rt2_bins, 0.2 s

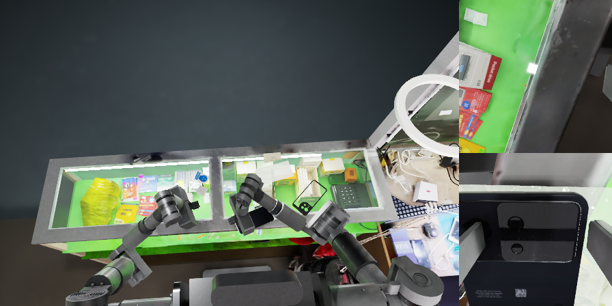R 337 -13 22, -1 0 -100, 95 32 -1, 56. L 370 188 88, 7 -19 -98, -95 -31 -1, 80. Camera 31 45 1314, 44 -2 -90, -6 -100 -1

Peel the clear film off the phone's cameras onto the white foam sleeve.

0 127 128 127 128 129 129 84 128 128 128 128 128 128 0
